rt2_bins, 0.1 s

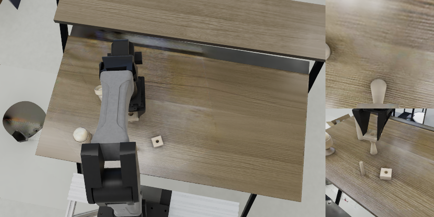R 262 56 75, -1 0 -100, 23 -97 0, 40. Camera 67 -74 969, 25 5 -97, 18 -98 0

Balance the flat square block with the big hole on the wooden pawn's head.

0 128 128 128 128 127 128 159
